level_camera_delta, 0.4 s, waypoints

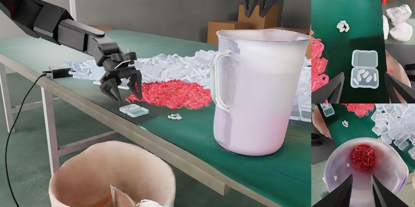R 214 37 704, -8 97 24, 94 0 33, 33. L -76 301 899, 45 75 -49, -74 0 -67, 72. Camera 337, 0 33 94, 100 -1 0

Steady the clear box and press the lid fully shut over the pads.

R500500500500500500501 L495514506490503491501
